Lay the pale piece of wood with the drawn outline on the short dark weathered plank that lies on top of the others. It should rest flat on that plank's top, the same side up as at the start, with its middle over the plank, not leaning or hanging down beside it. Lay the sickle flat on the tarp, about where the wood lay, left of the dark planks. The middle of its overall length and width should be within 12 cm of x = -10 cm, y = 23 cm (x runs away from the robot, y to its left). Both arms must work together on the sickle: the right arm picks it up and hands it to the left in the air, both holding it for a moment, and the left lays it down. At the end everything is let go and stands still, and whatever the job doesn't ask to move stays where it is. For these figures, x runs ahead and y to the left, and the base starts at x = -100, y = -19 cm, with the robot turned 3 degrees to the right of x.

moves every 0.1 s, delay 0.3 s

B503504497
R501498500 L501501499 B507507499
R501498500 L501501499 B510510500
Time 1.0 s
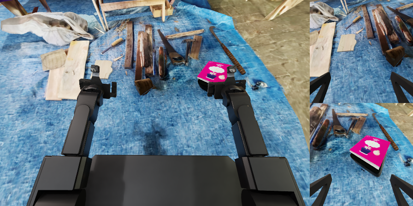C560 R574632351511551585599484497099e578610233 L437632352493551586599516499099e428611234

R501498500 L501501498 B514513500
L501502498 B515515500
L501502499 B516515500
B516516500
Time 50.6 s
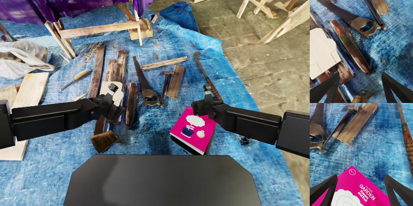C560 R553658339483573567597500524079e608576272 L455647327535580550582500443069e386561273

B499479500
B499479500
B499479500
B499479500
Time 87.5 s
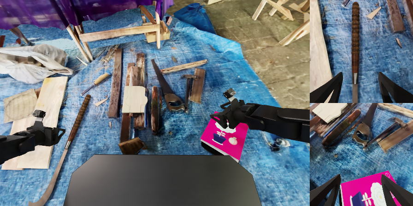C560 R562637316459577550577500564068e630547264 L387657302507583556599499488059e367546247

hold
hold
hold
hold
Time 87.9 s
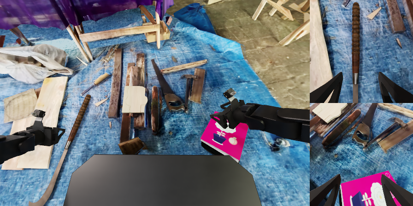C560 R562637316459577550577500564068e630547264 L387657302507583556599499488059e367546247

hold
hold
hold
hold
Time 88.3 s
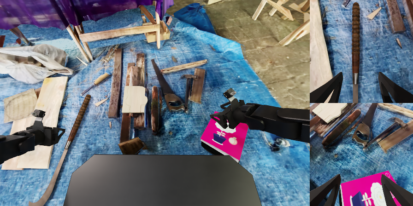C560 R562637316459577550577500564068e630547264 L387656302507583556599499488059e367546247

hold
hold
hold
hold
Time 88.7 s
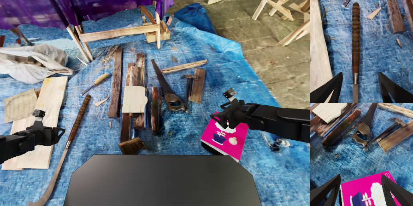C560 R562637316459577550577500564068e630547264 L387656302507583556599499488059e367546247

done
